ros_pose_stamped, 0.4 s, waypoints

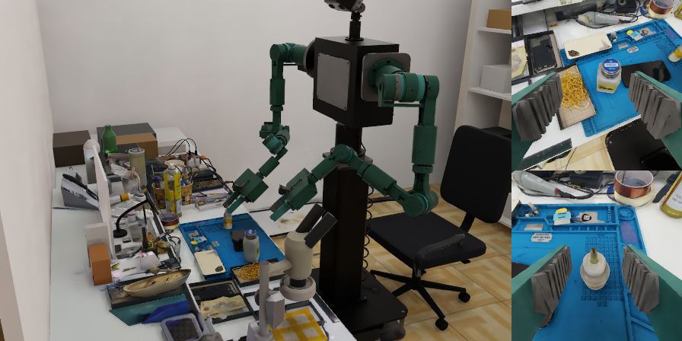R 409 -91 90, 76 3 -65, 3 -100 -1, 45. L 346 233 198, 66 -25 -71, -35 -94 0, 60. Camera 937 1680 915, -32 -88 -34, -94 34 0
right_pose: {position: {x: 0.4090, y: -0.0907, z: 0.0903}, orientation: {x: -0.907, y: -0.012, z: -0.420, w: 0.012}}
right_gripper: {position: 0.0454}
left_pose: {position: {x: 0.3465, y: 0.2327, z: 0.1977}, orientation: {x: 0.909, y: -0.165, z: 0.376, w: 0.070}}
left_gripper: {position: 0.0596}

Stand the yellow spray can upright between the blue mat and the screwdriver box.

right_pose: {position: {x: 0.4080, y: -0.0917, z: 0.1090}, orientation: {x: -0.907, y: -0.011, z: -0.421, w: 0.010}}
right_gripper: {position: 0.0447}
left_pose: {position: {x: 0.3464, y: 0.2326, z: 0.1977}, orientation: {x: 0.909, y: -0.165, z: 0.376, w: 0.073}}
left_gripper: {position: 0.0603}
